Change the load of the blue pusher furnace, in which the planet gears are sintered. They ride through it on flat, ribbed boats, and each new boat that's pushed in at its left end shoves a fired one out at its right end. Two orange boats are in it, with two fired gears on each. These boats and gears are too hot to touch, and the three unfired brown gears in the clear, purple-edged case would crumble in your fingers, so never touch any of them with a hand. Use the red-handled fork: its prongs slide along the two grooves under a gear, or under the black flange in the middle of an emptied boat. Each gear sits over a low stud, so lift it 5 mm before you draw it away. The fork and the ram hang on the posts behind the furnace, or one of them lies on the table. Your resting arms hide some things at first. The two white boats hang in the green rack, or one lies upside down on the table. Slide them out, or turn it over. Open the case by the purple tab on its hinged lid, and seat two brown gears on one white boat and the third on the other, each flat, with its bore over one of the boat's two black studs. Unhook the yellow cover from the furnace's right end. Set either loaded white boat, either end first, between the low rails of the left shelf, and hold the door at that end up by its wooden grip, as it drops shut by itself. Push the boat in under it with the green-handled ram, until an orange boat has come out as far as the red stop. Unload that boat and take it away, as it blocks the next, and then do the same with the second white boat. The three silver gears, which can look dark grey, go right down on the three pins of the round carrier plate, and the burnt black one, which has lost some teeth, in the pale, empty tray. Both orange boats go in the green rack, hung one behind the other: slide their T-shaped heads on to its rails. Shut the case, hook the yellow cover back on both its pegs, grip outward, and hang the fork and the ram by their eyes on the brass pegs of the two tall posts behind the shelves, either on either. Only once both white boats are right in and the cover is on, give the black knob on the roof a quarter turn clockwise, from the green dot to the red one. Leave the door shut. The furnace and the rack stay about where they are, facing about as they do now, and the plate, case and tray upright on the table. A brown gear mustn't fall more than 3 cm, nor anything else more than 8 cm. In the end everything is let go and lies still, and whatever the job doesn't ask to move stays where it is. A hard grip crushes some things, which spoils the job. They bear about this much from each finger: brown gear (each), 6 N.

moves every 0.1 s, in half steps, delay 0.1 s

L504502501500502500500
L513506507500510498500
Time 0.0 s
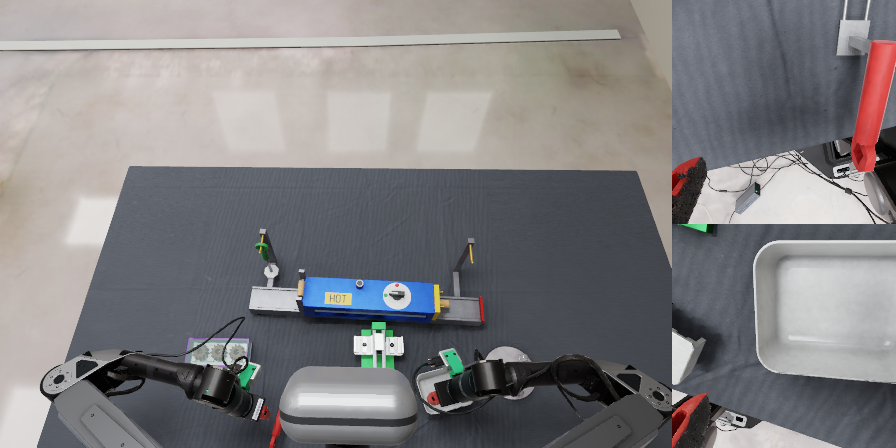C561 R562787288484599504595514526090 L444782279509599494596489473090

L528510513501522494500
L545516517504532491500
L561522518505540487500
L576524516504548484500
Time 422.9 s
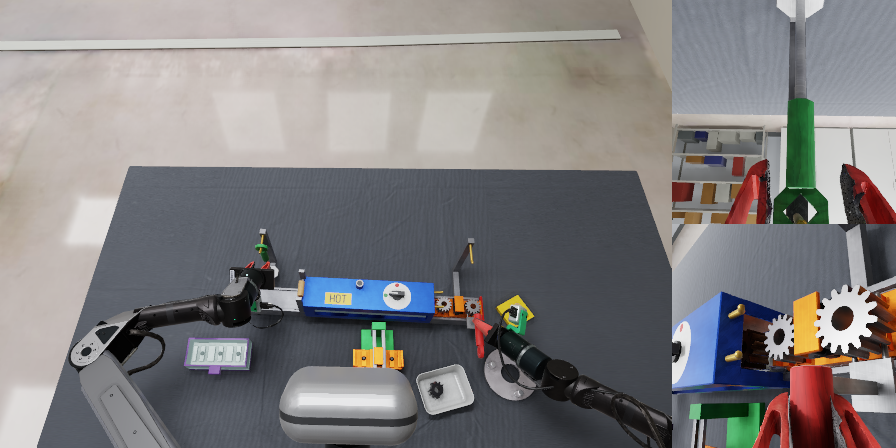C561 R585782332452553570570571495018 L446769368504571571400499506028

R500504471
R500504471
R501504469
R500504471
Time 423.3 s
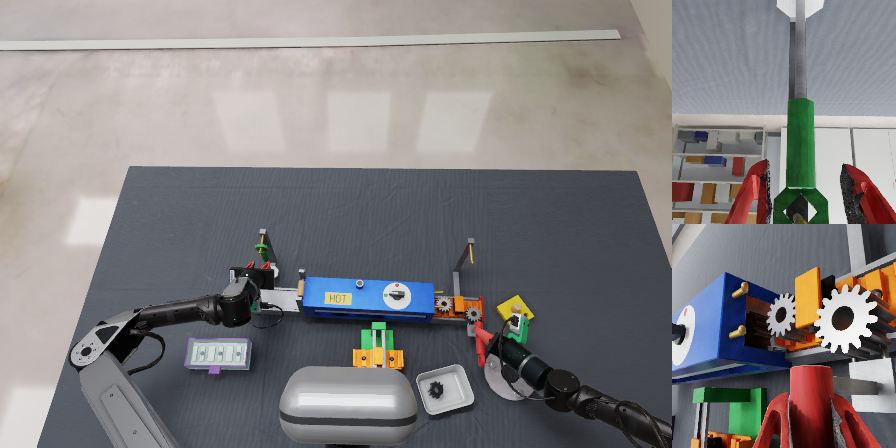C561 R584782326451553570570571495018 L446769368504571571400499506028

R502504472
R500504471
R502504472
R502504474
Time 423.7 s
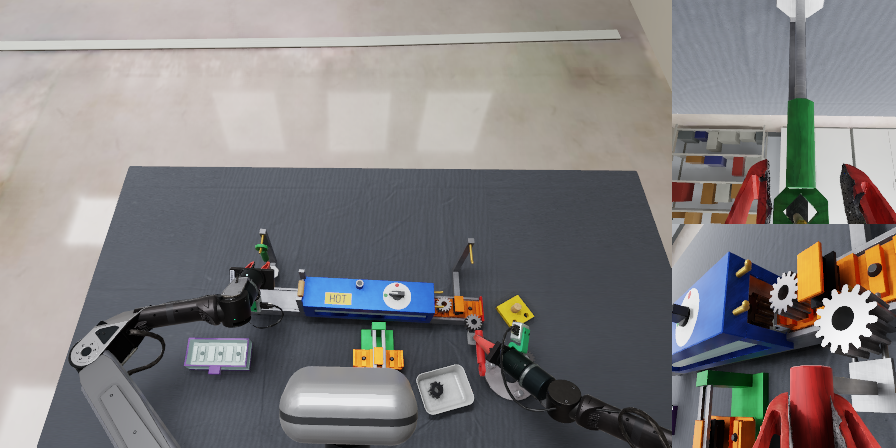C561 R584782321451553570570571496018 L446769368504571571400499506028

R502504476
R501504478
R501504480
R503504486
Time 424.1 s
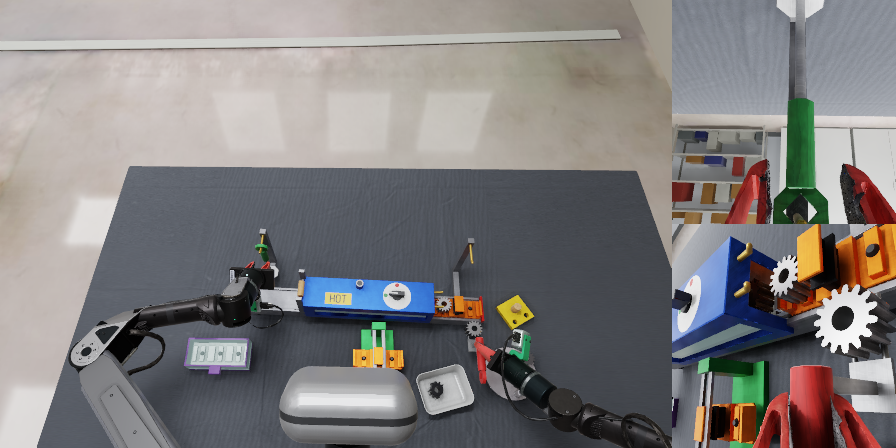C561 R583782316451553569570571496018 L446769368504571571400499506028

R502492490
R502480492
R501476496
R501476496
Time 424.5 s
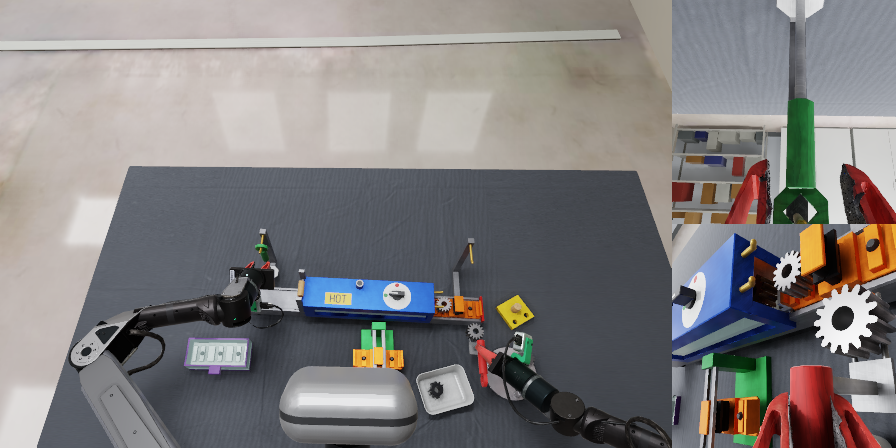C561 R584779315452553569570571495018 L446769368504571571400499506028

R501474494
R499480494
R503490497
hold
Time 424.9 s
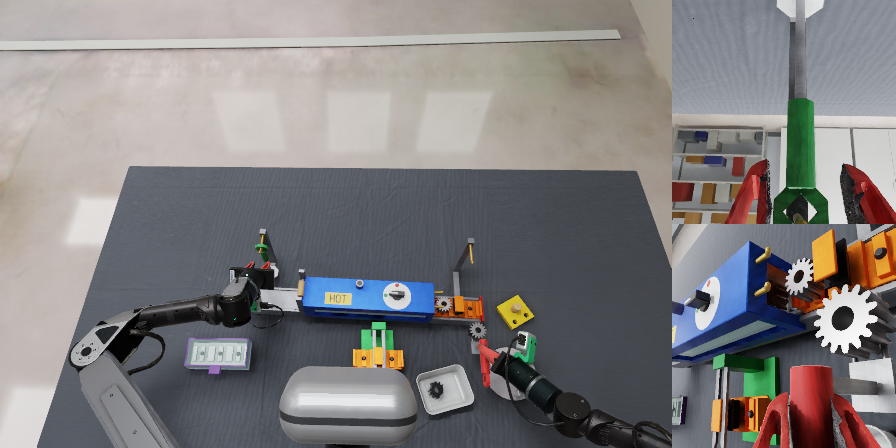C561 R583775314452553570570571494018 L446769368504571571400499506028

hold
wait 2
R501506496498496500490
R509518490497490497490
R520532484495486495490
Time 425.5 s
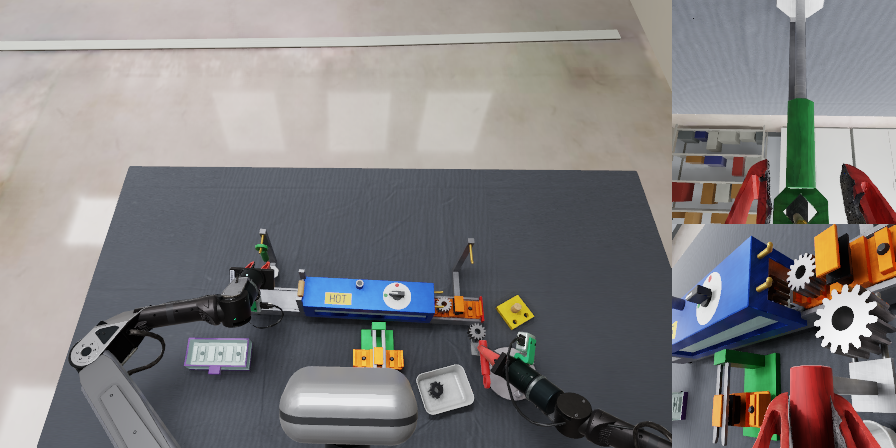C561 R583776313449554567571571497018 L446769368504571571400499506028

R534546475491482494490
R541548466491478496490
R548542462492478498490
R552536461496476499490
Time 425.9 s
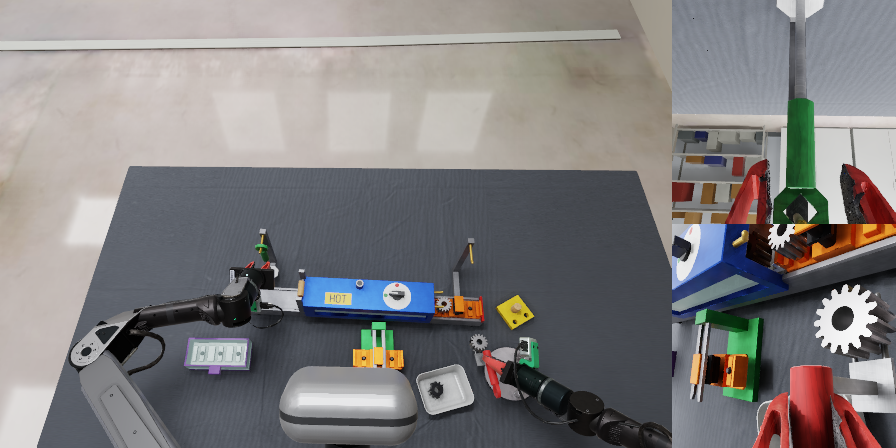C561 R588783308441557557572569505018 L446769368504571571400499506028

R554526463500478502490
R551516467501484506490
R546506472501488506490
R536502478501492504490
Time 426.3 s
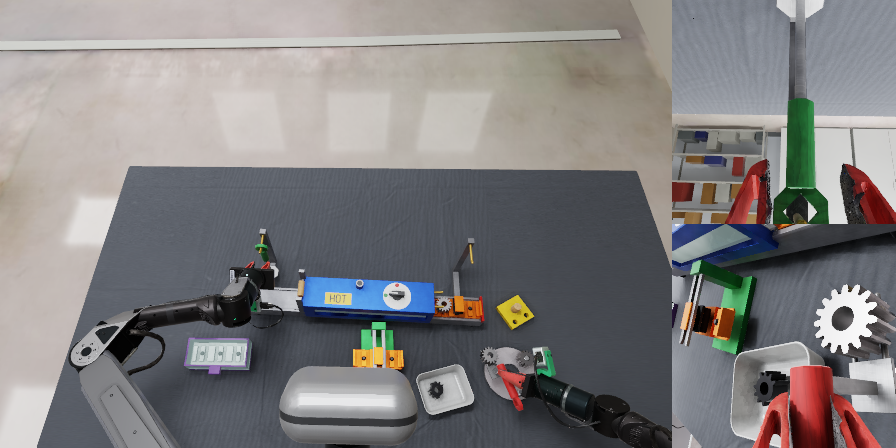C561 R598786300430554547568570520018 L446769368504571571400499506028

R524500487
R512502493
R505502497
hold
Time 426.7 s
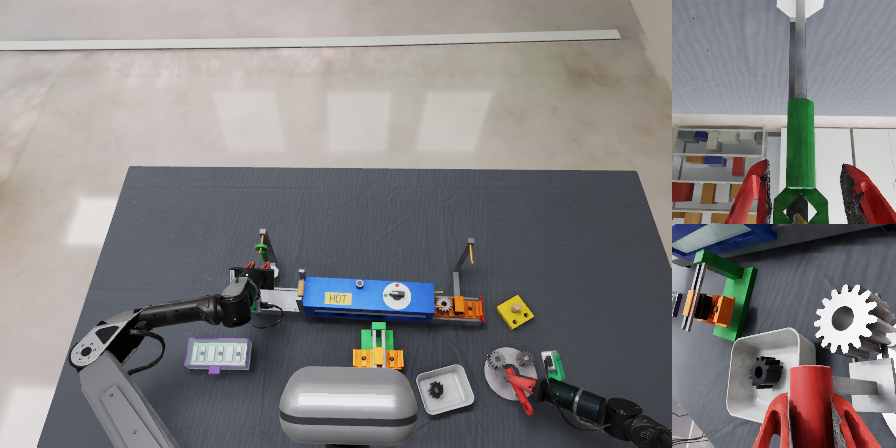C561 R601786299429554546568570522018 L446769368504571571400499506028

hold
hold
hold
hold
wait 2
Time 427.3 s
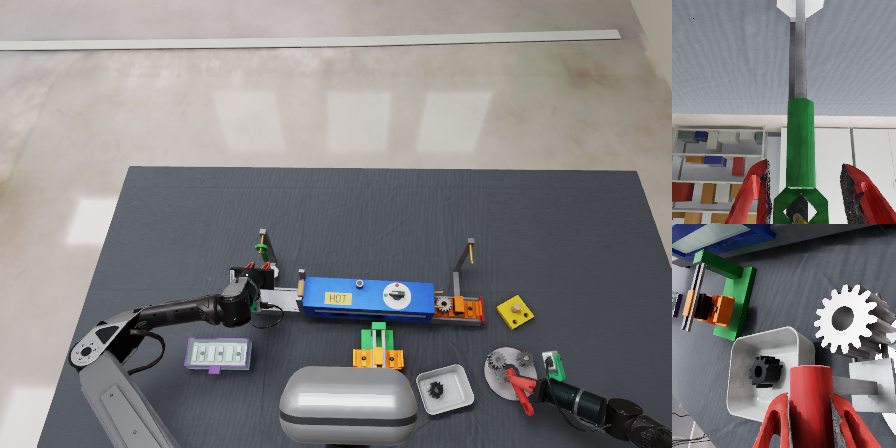C561 R601786299429554546568571521018 L446769368504571571400499506028

R500506500500498502490
R500510502
R499514504
R496508501
R498508501
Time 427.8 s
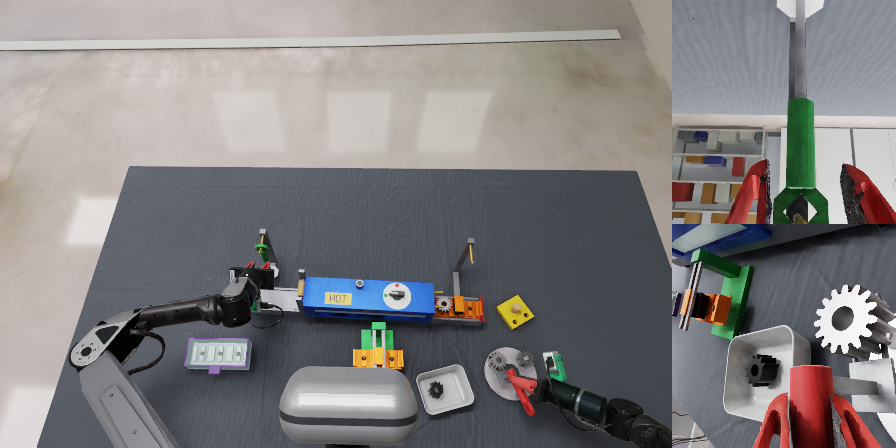C561 R602788299429554546567571521018 L446769368504571571400499506028

R500510502
R500510502
R500508502502500500490
R498506501
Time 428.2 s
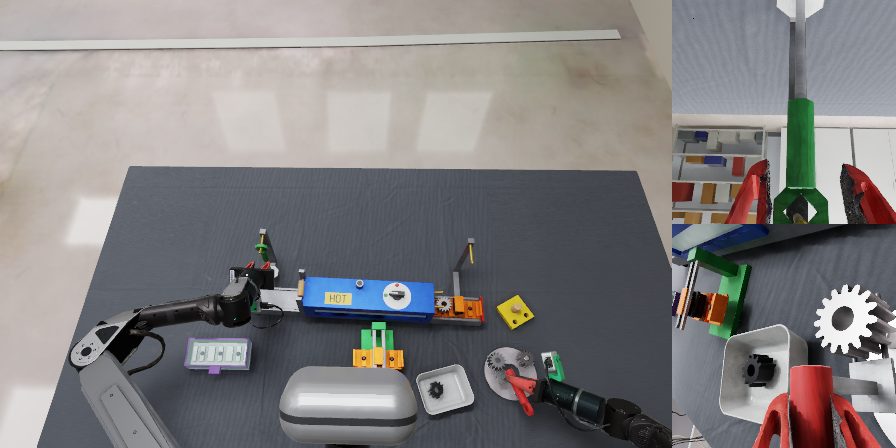C561 R602789299429553546567571522018 L446769368504571571400499506028

R498508500
R498508500
R500508502
R500506502
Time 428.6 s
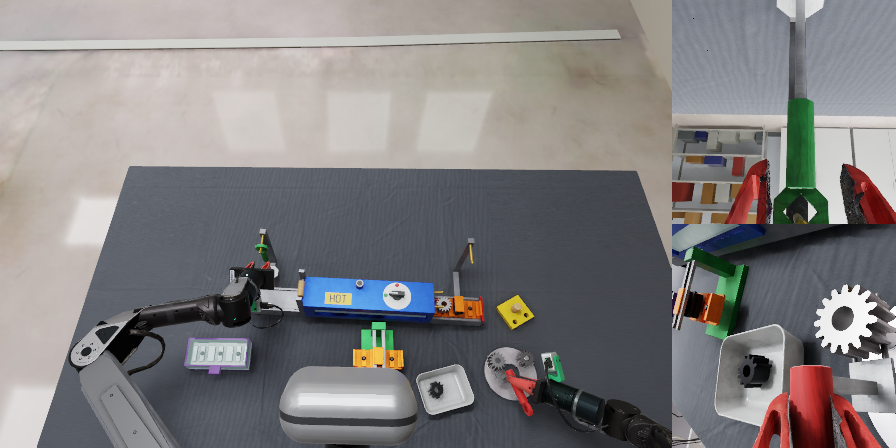C561 R602791299429553546567571522018 L446769368504571571400499506028

R498506501
R498506500
R498506500
R498506500
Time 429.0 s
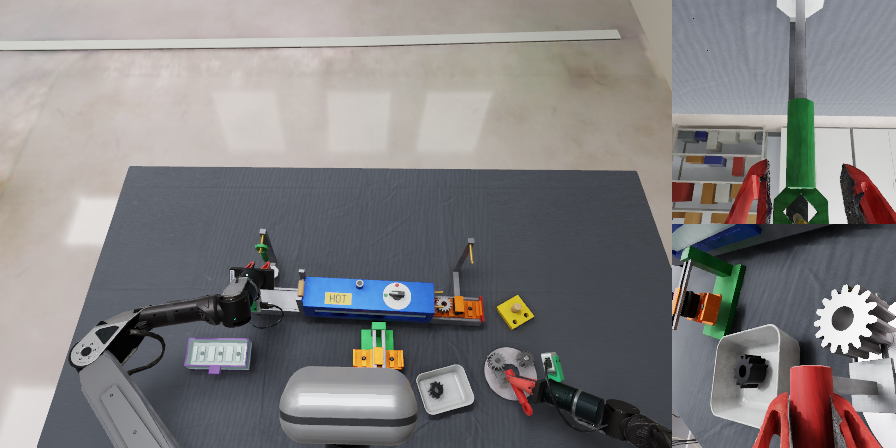C561 R603792299429553546567571522018 L446769368504571571400499506028

R496506501
R496506499
R498504500
hold
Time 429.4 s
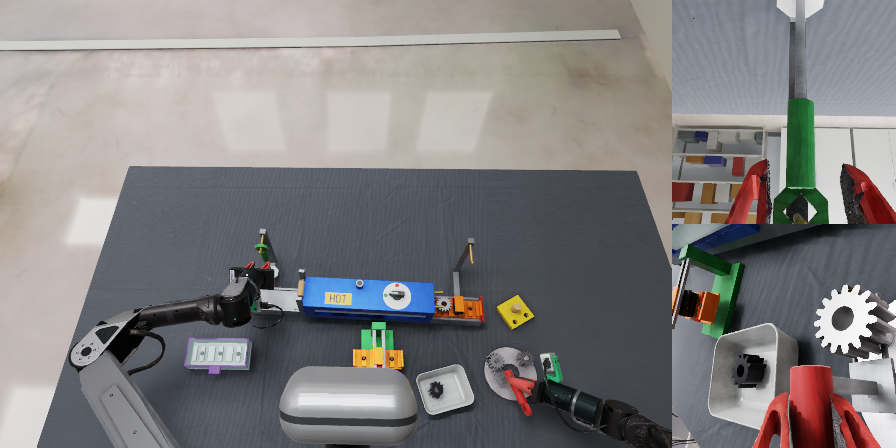C561 R602793299429553546567571522018 L446769368504571571400499506028

hold
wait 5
R500502498
R501502496
hold
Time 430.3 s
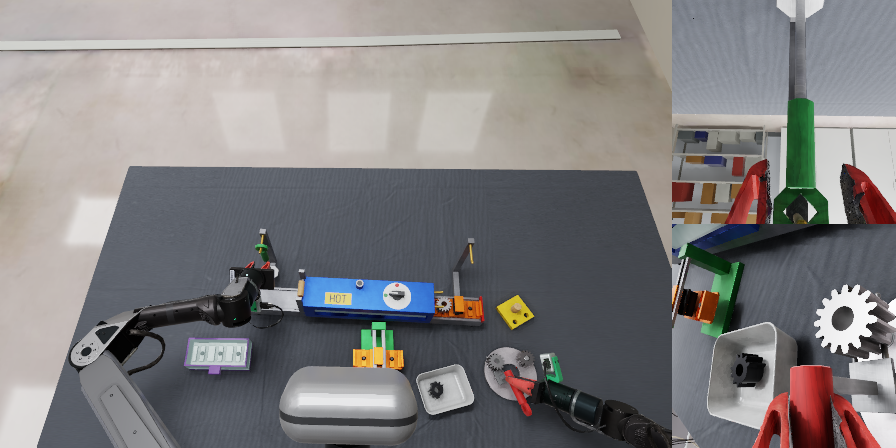C561 R602793299429553546567571522018 L446769368504571571400499506028

hold
R498502500
R498504500
R498506500
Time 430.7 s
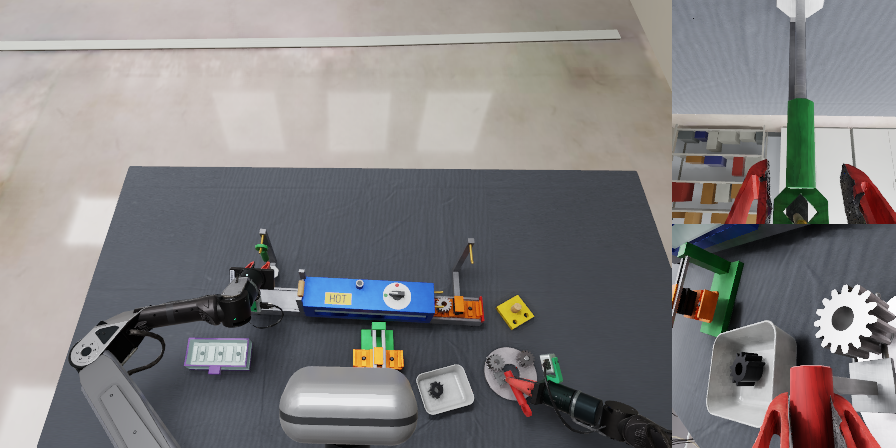C561 R602793299429553546567571522018 L446769368504571571400499506028

R500508500
R500508500
R500506500
R500506500
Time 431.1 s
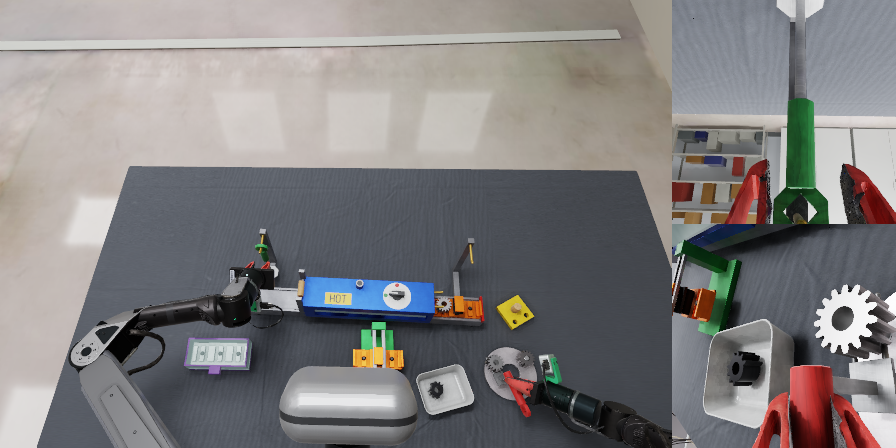C561 R602795299429553546567571522018 L446769368504571571400499506028

R500506500
R500504500
hold
hold
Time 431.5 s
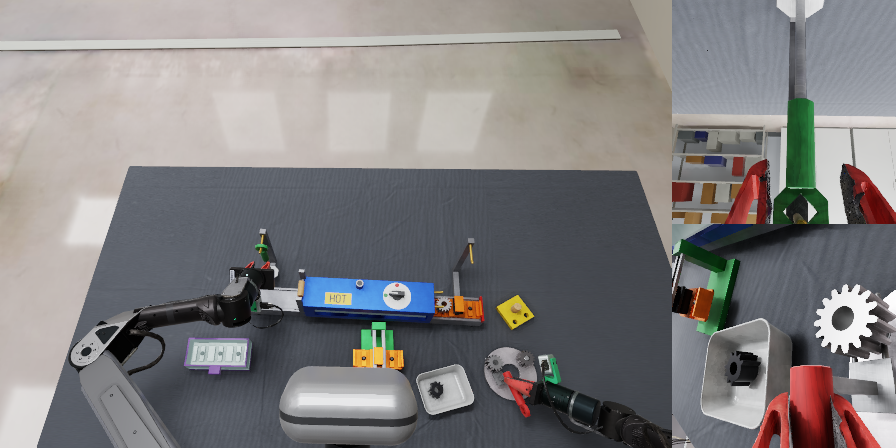C561 R602795299429553546567571522018 L446769368504571571400499506028

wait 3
R500508500
R500514500
R498518500
R498518500
R500512500
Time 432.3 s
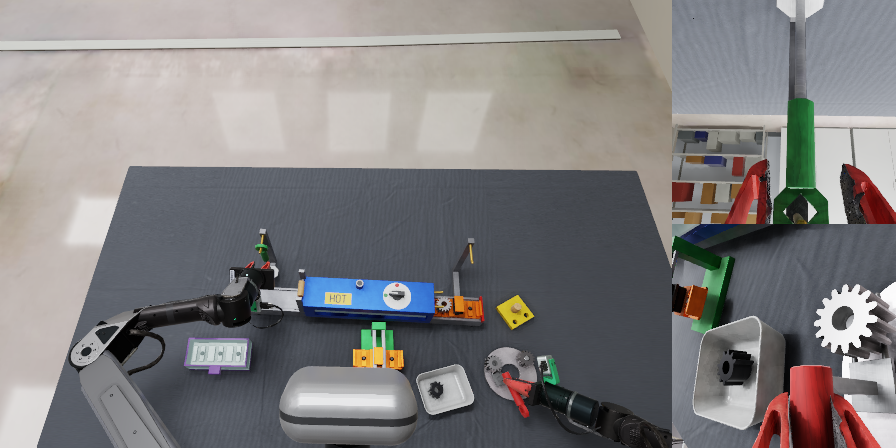C561 R602798299429553546567571522018 L446769368504571571400499506028

R500508500
hold
hold
R503498488
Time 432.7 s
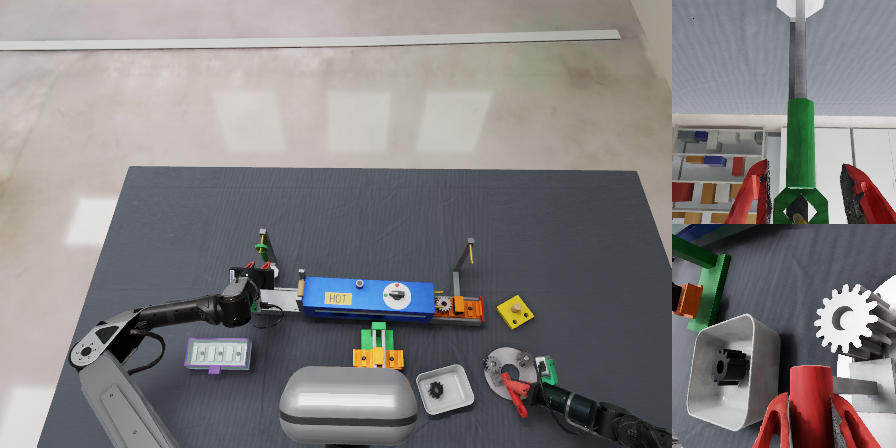C561 R602800299429553546567571522018 L446769368504571571400499506028

R505498477
R506498473
R509498471
R509498469
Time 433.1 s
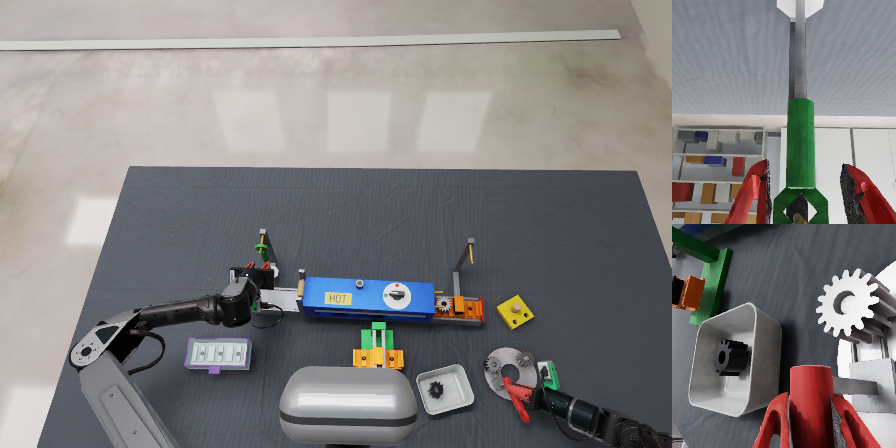C561 R603800295428553546567571523018 L446769368504571571400499506028

R509498471
R511498472
R513498472
R512500474
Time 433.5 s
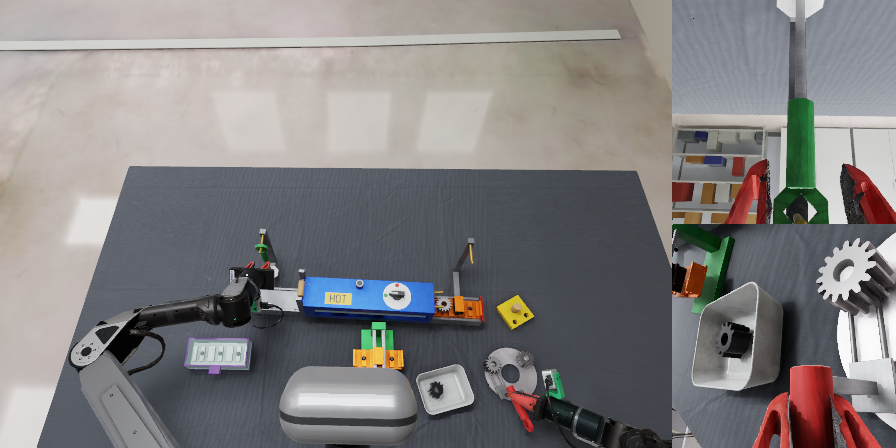C561 R604800290428552546566571523018 L446769368504571571400499506028

R510490482
R506480491
R505476497
R504476501
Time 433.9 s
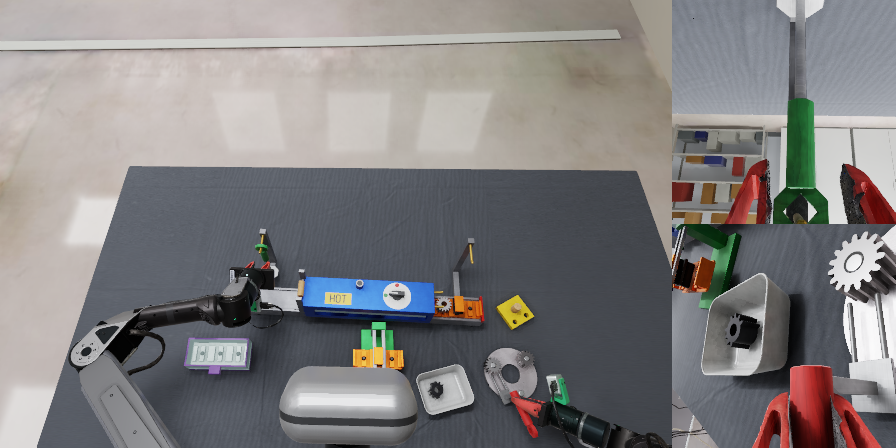C561 R605797288428552546566572523018 L446769368504571571400499506028

R504476501
R505476503
R502478509
R500484516
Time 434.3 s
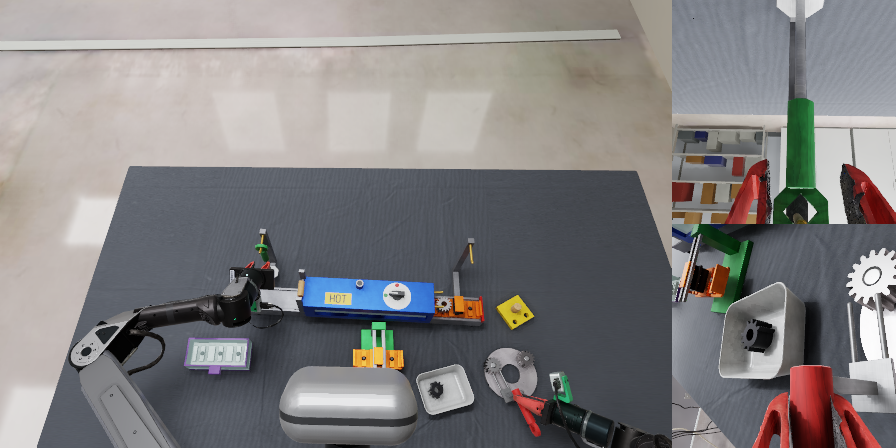C561 R605791288427551546565572523018 L446769368504571571400499506028

R497484520
R497484520
R501492513
R505500505
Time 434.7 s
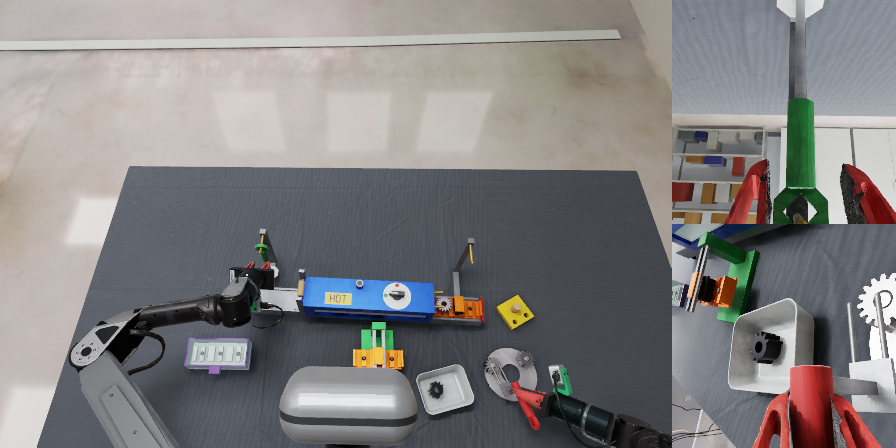C561 R604788292427551546565572523018 L446769368504571571400499506028

R504502499
R504504499
R504504501
R504504499
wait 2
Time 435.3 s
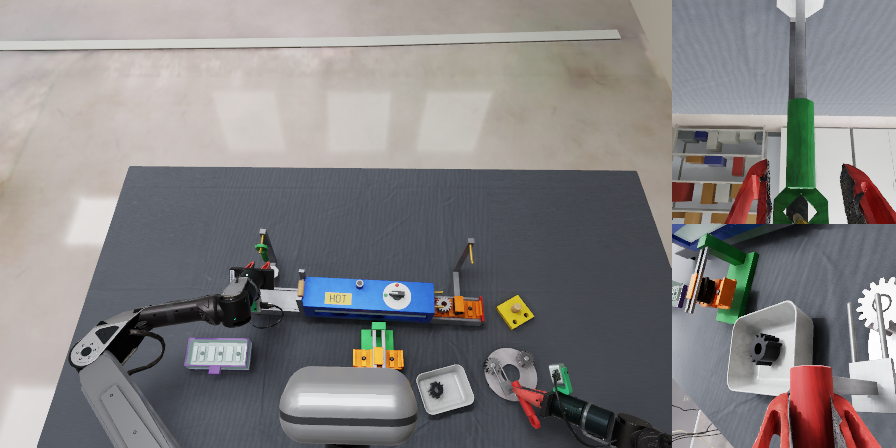C561 R604788292428552546566572523018 L446769368504571571400499506028

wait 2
R495502505
R475504519499504498490
R449502535496508499490
R424494544498510501490
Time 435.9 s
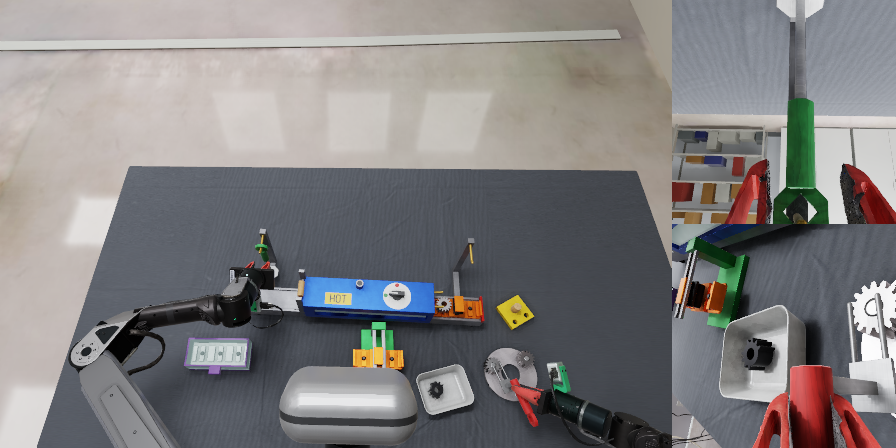C561 R602789294431555547569570519018 L446769368504571571400499506028

R409488547498510501490
R406482544496510501490
R409474539498510501490
R419472531500508500490
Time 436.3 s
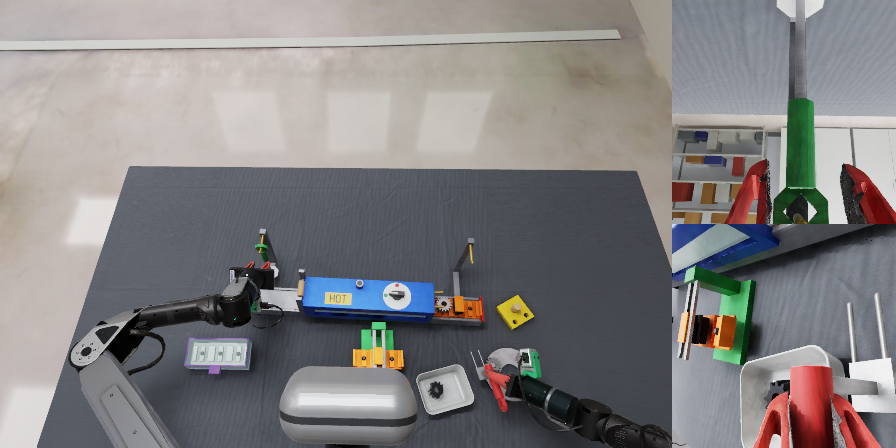C561 R587787303437558551571570510018 L446769368504571571400499506028

R436474520500506500490
R458482511
R480490506
R493498503
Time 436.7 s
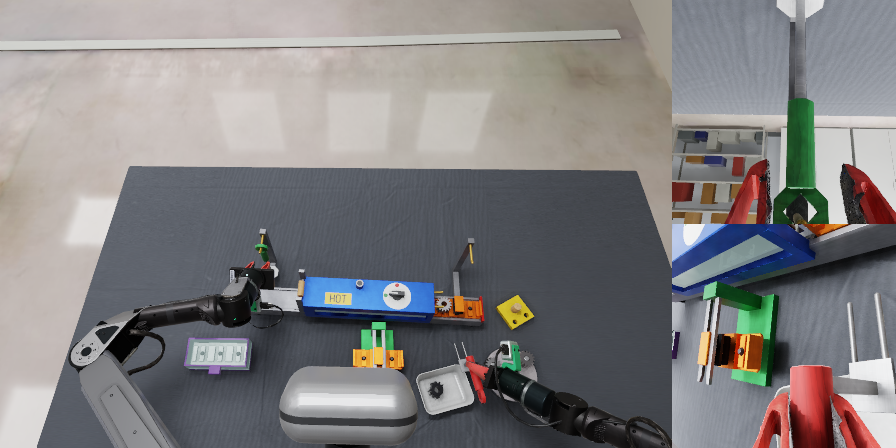C561 R577783306439558554572569507018 L446769368504571571400499506028

hold
hold
hold
hold
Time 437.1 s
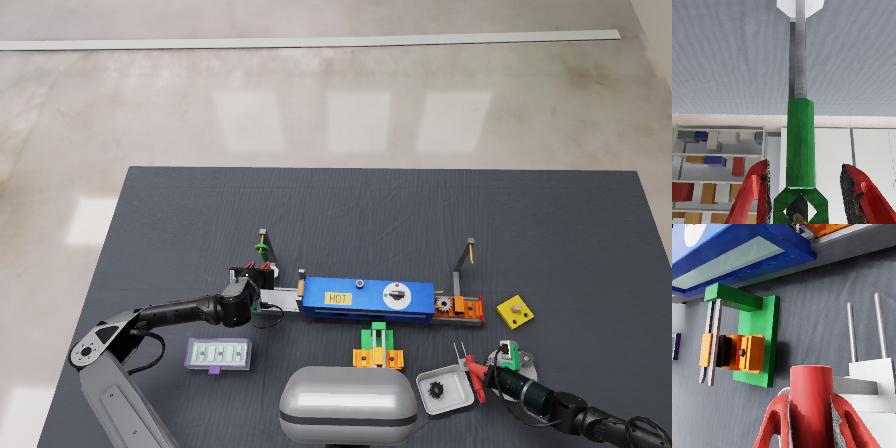C561 R576783306439558554572569506018 L446769368504571571400499506028

R492502506500502500490
R482502525498508500490
R465498545500514498490
R450486564506518501490
R443472571513520505490
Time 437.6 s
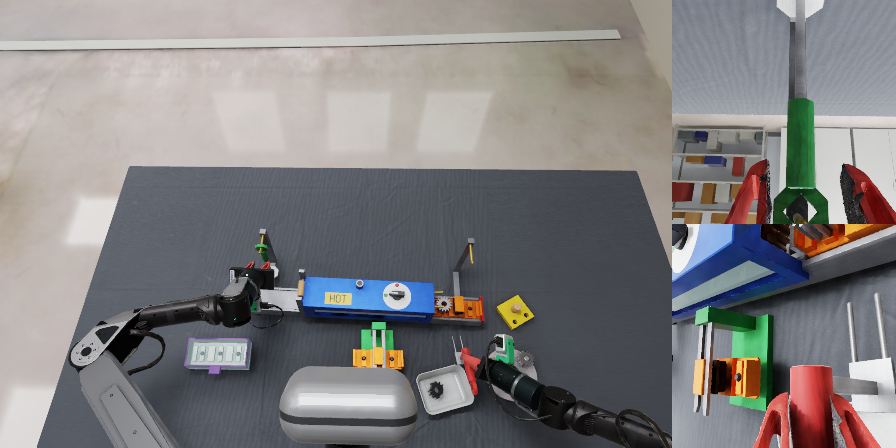C561 R574784313446560559573568498018 L446769368504571571400499506028

R450464564515518507490
R462470540511510507490
R482484516505504503490
R493494504
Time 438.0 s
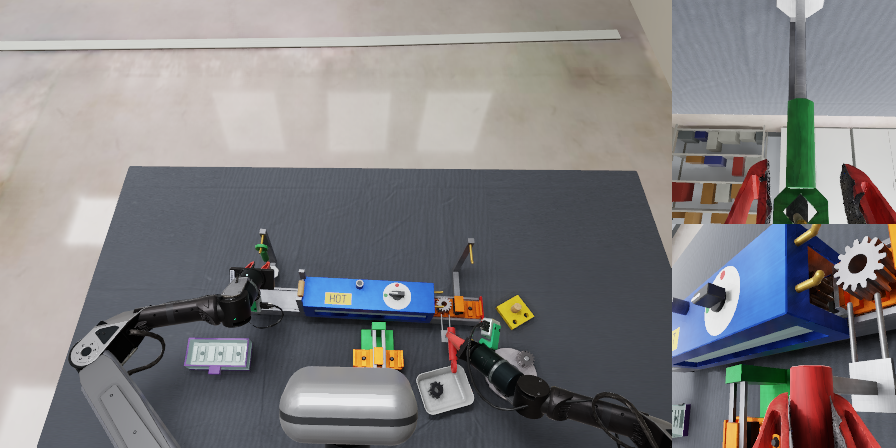C561 R566779323451553569570571495018 L446769368504571571400499506028

hold
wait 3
R504508499
R503514495
R504518493
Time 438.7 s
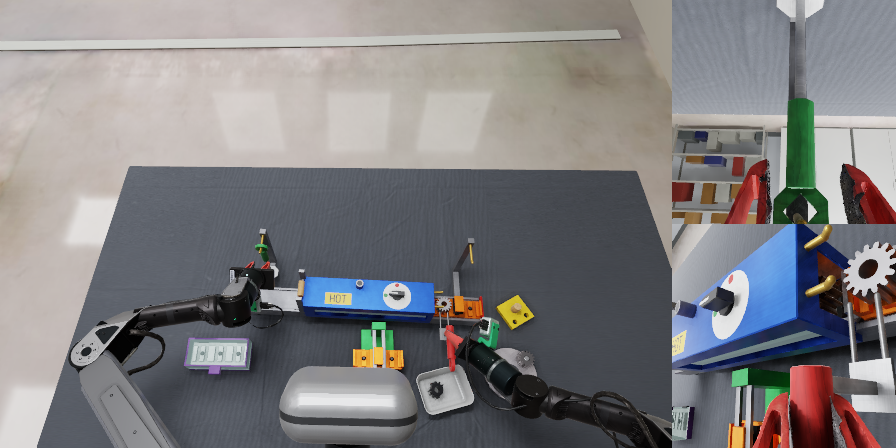C561 R565779323451552570570571496018 L446769368504571571400499506028

R504518493499502498490
R504518493
R502516492
R499514494
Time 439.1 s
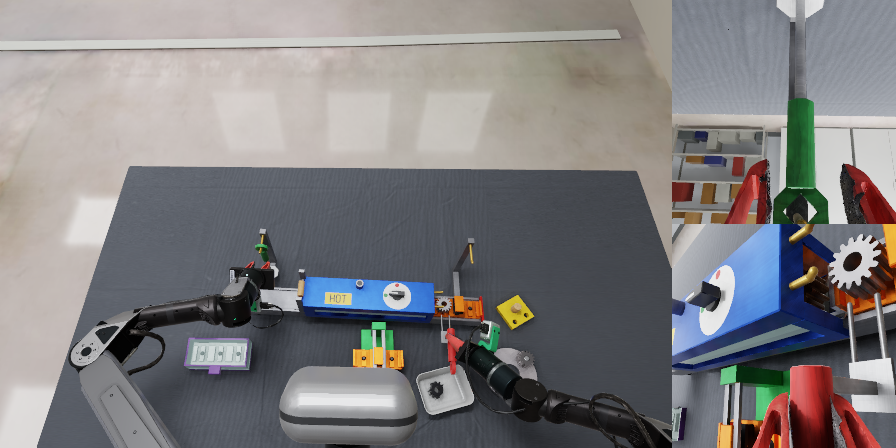C561 R566781322452553570571571496018 L446769368504571571400499506028

R501514496
R499512496
R501510496
R500510498
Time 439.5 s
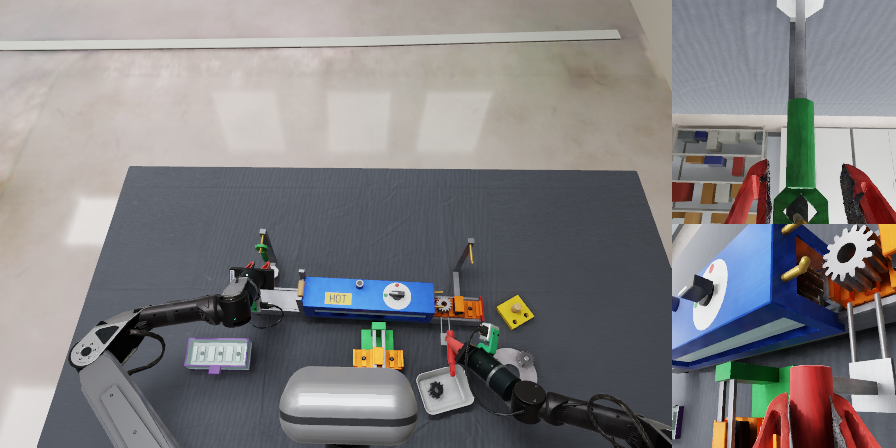C561 R566783322452553570571571495018 L446769368504571571400499506028

R500510500
R498512500
R498510500
R500512500
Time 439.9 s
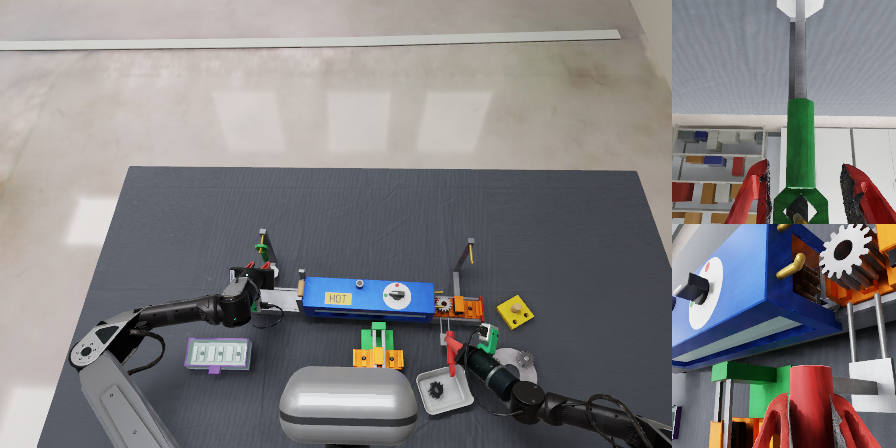C561 R566784322452553570571571495018 L446769368504571571400499506028

R500510502
R499508504
R499506504
R501506504
